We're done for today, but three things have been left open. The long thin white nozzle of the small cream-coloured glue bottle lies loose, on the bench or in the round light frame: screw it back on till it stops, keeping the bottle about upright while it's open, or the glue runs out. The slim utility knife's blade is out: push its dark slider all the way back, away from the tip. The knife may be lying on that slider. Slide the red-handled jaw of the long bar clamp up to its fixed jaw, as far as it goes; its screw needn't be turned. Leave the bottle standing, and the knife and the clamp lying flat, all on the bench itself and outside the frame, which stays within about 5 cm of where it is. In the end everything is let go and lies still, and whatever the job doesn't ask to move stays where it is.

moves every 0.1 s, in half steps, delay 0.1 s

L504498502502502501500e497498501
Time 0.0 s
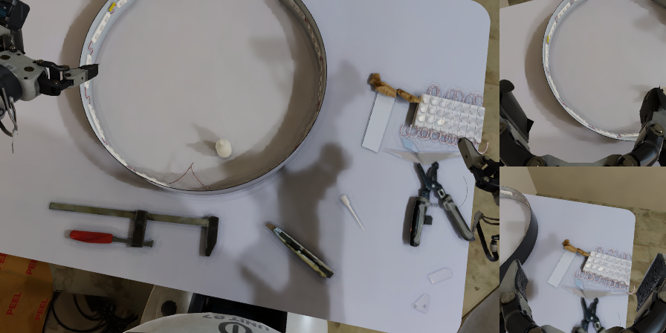C579 R600655294494527596600502506121e568680178 L428651327535560572590500457120e385658221

L510494507506506505500e493492505
L522490514510510512500e484482510
L533486519514516516500e476472517
L545484523519522521500e469462520
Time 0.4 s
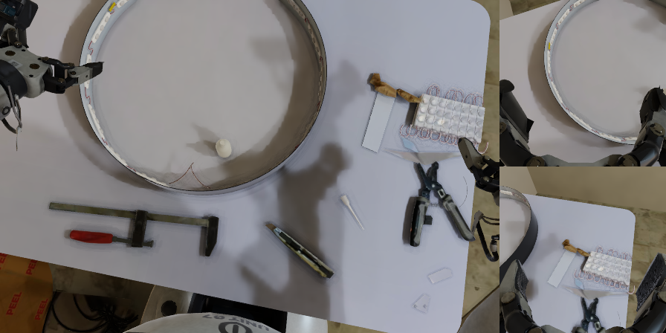C579 R600655294494527596600502506121e568680178 L432650329535558574588507452120e383656222

L554488521521528524500e466454523
L562496516522534527500e461444523
L566506507522538531500e460434522
L564522494519540532500e458424521
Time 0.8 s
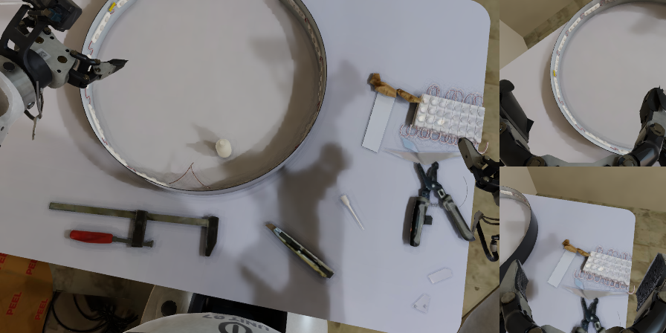C579 R600655294494527596600502506121e568680178 L443647333542552574573530438120e376646226

L559538481515544532500e460416518
L545558469510546534500e462410512
L527572455503546533500e465404507
L503586441497546532500e469400500
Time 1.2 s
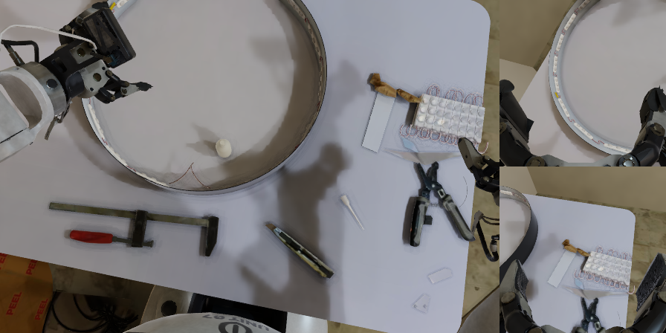C579 R600655294494527596600502506121e568680178 L455655328553555565541550424120e368629229

L476594427491542531500e473398491
L448598417484538528500e480396483
L424594407477532524500e487396478
L401586400472524524500e492400471
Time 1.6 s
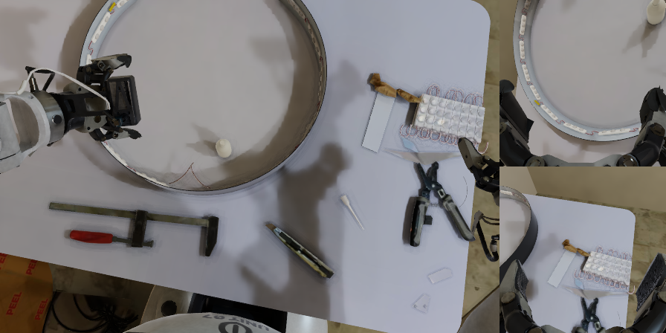C579 R600655294494527596600502506121e568680178 L451673312558569542506549413120e364609227

L387568395469516520500e498404465
L382552393467510517500e504410462
L379538394466504514500e509418460
L386522397469498509500e513428457
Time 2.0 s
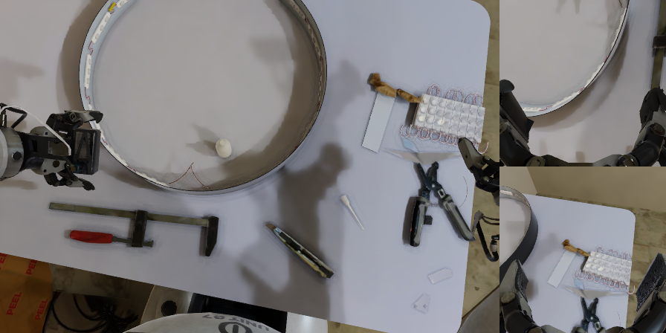C579 R600655294494527596600502506121e568680178 L433685293554582521490531405120e363593221

L397508403470492505500e516436456
L412498413473488504500e516446459
L428492425479488503500e515456465
L443490440482490500500e513466471
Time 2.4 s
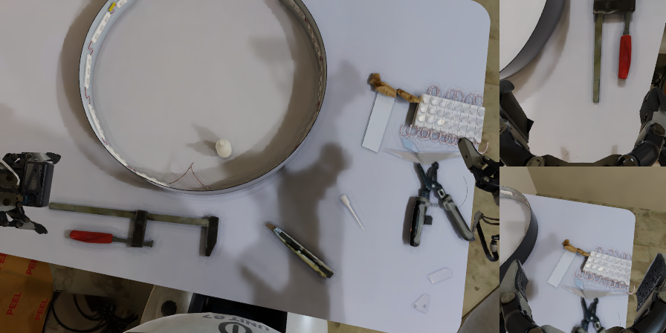C579 R600655294494527596600502506121e568680178 L412687271550586503493508401120e366579212

L457492456487492500500e511476479
L474494476493494501500e507486486
L489496490e504492493
L496498498
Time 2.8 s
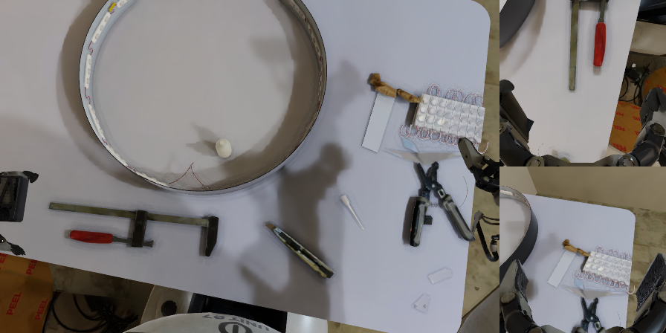C579 R600655294494527596600502506121e568680178 L405685263550586499498500400120e368574209

hold
hold
hold
R489504495498496499500 L501504498499500502460
R479510492496492498500 L502510496499502502460
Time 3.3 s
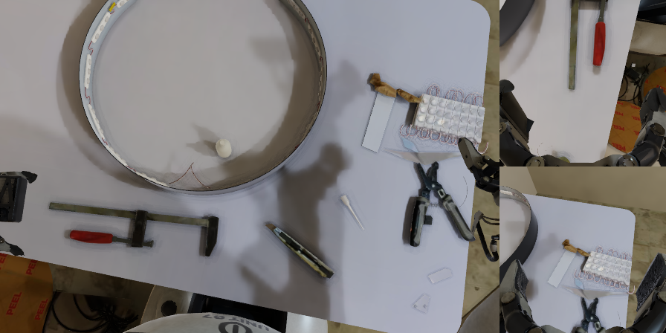C579 R599655294494527596600502506121e568680178 L405685263550587499498500400115e368574209

R460520482492484498500 L506520492499504502460
R443526475488478496500 L510528489496504503460
R436530472488474496500 L512532486496504503464e497506528
R434530471488474496500 L514532487496504503477e499506529
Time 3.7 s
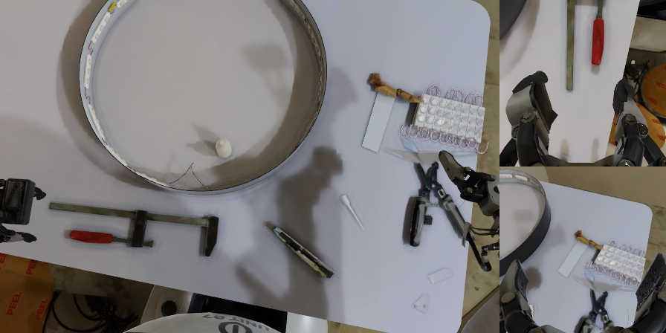C579 R591659290483533593598501518121e569680174 L405689262548588497496499400058e367576210

R442530473488478496500 L512530486496504503491
R441528475488476496500 L514530487496504503500
R438530473487474495500 L513532488496504503500
R441528475489476495500e532482467 L514530489496504503500
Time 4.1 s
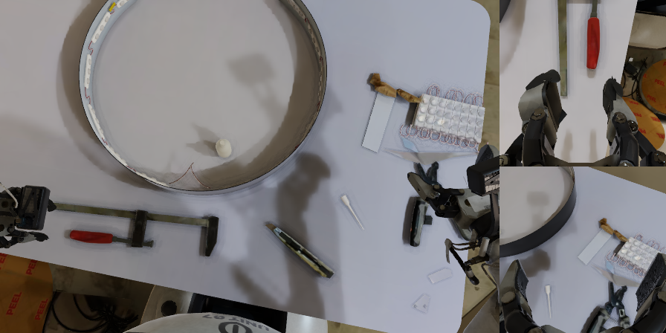C579 R578664285468540586594501535121e572678169 L407695260546589494494497400043e367578214

R439528474489476495500e535478466 L512528490496504503500
R435532469488476494500 L512530490
R439528471490476493500 L512530490497504501500
R438528473490476493500 L508530488496504503500
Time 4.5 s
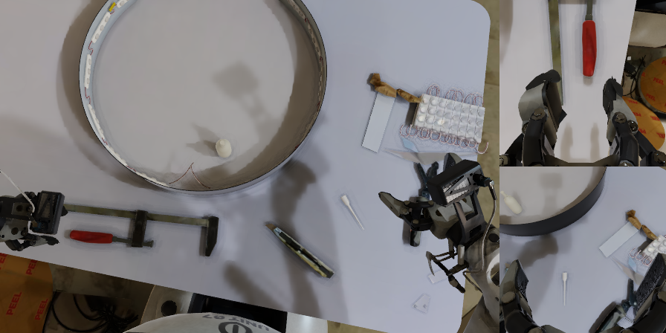C579 R566670280456548576587500550121e578675164 L409701258544589492492495400043e365582217

R436530472490474493500e540476482 L507528490496504503500e497518519
R439526471490476493500e547472483 L507526490496504503500e497516519
R439530469490476493500 L506522492
R435530469491474491500 L505518494
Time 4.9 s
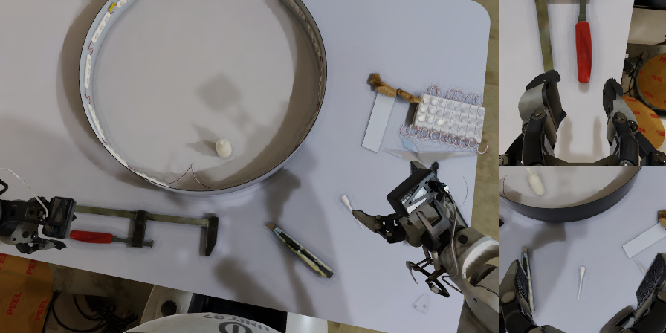C579 R556674275448554566579500562121e583671162 L411706256542590489489492401043e364586220

R440528472491474491500e536480505 L504516497499502502500
R439524474493476492500e542478510 L501512498
R438526473493474492500 L501506498
R438526473493474492500 L500504500
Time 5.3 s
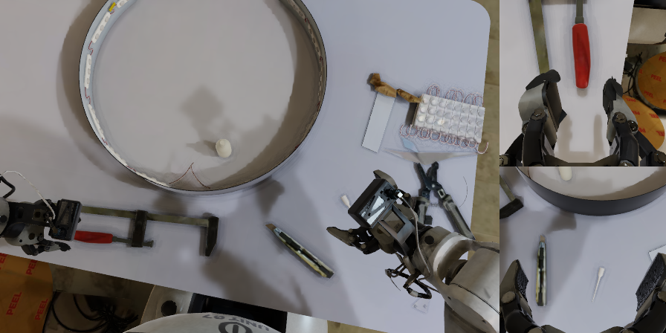C579 R542681269440561552565500576121e590668163 L412709255542590487488491401043e364588221

R441526475494476490500
R438526473495476488500e530488533
R439524474496476491500e534486535
R440524472497474489500
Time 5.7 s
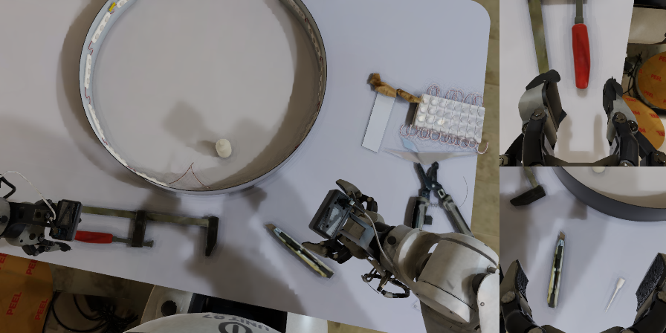C579 R530686263437568538552500585121e593667169 L412709255541590487488491401043e364589221

R438526473495474488500
R441524475497476489500
R440524476498476490500e511498553
R440526476497476489500e515494559
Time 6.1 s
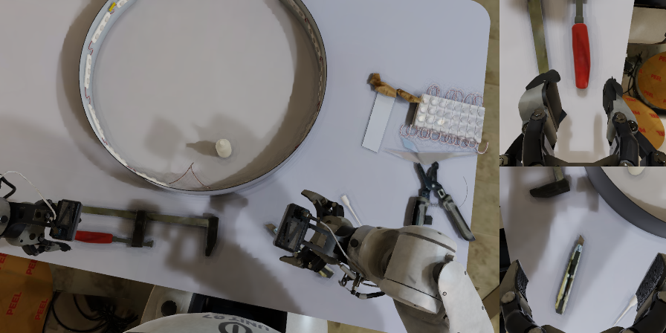C579 R519691258437573525537499593121e594668177 L412709255541590487488491401043e364589221

R449524476497476489500
R467514485498484495500
R471510490500488496500
R473514491498490495500e511490539
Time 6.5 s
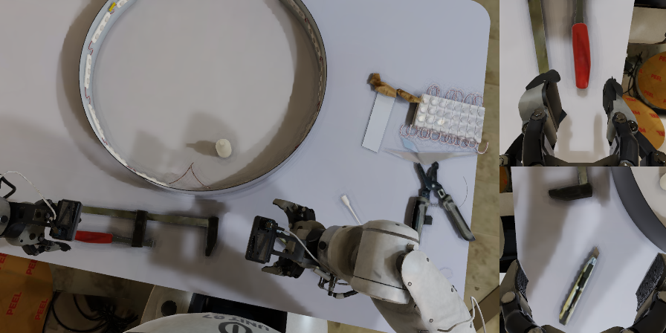C579 R510695253438577516524499597121e595668185 L412709255541590487488491401043e364589221

R470512489498490495500e518484543
R484512492499490493500
R486508493500492496500 Le503494508
R488506496 Le504492509
